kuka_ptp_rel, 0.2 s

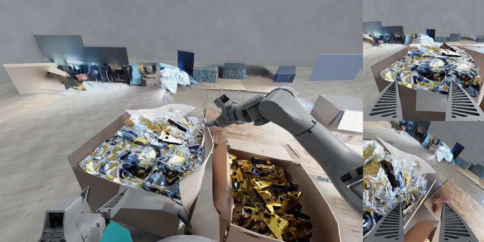R joints -9 -41 -30 -116 44 -75 -10, 717 -155 689, 81 17 -57, 45 -80 39, 95. L joints 127 -3 -9 -163 -5 16 -5, 341 266 630, 94 1 -35, 1 -100 -1, 119. Base. Camera 36 27 1073, 86 -1 -50, 0 -100 1

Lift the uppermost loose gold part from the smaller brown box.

R: PTP_REL {A1 -3.50, A2 -0.56, A3 4.79, A4 -1.04, A5 2.34, A6 -1.52, A7 -1.24}
R: GRIP(97.2)
